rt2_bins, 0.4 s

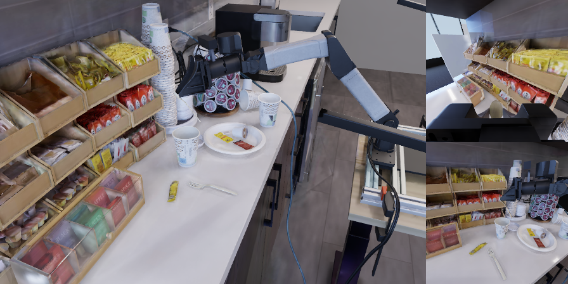R 609 292 243, 70 71 -13, 70 -71 -8, 28. Camera 119 1219 681, 33 -80 -50, -92 -38 0

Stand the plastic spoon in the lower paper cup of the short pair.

0 136 141 125 132 117 141 198
